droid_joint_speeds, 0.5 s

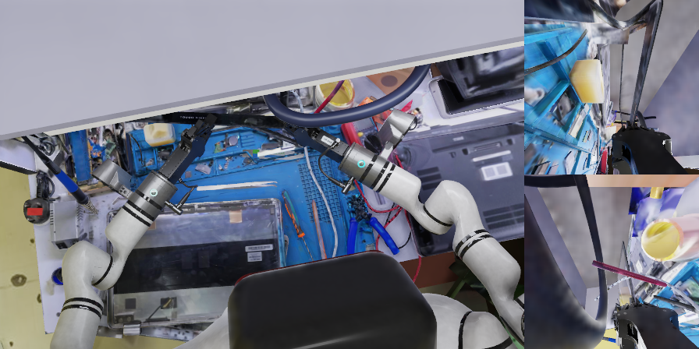R joints -6 112 -119 -67 -28 -43 132, 360 -54 101, 68 73 -8, -10 -1 -99, 4. L joints 1 -112 115 60 27 47 -136, 380 70 98, 69 -72 -7, 11 1 99, 4. Camera 147 22 850, 15 -3 -99, -19 -98 0

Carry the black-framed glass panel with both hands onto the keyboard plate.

[0.03, -0.03, -0.06, 0.00, 0.10, 0.02, -0.06, 1.00, -0.02, 0.03, 0.06, 0.00, -0.12, -0.02, 0.05, 1.00]
